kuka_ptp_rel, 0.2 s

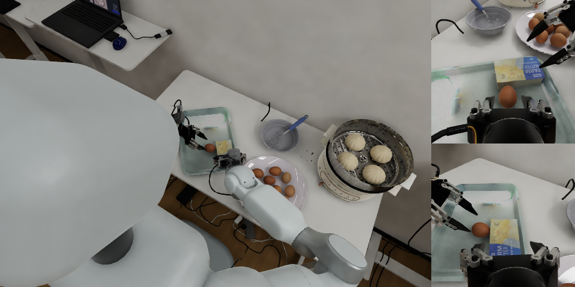R joints -10 53 -59 102 77 -24 33, 495 38 86, 55 44 -71, 63 -78 0, 90. L joints 8 -32 56 -90 -51 16 20, 499 159 59, 33 -56 -76, -87 -50 -1, 55. Camera 31 -186 1071, 42 26 -87, 53 -85 0

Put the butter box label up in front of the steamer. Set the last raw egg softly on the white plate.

R: PTP_REL {A1 0.49, A2 3.32, A3 -2.43, A4 -5.69, A5 -0.53, A6 2.64, A7 -1.94}
R: GRIP(89.8)
L: PTP_REL {A1 0.77, A2 -2.58, A3 0.39, A4 2.65, A5 0.40, A6 -0.89, A7 -0.63}
L: GRIP(56.7)
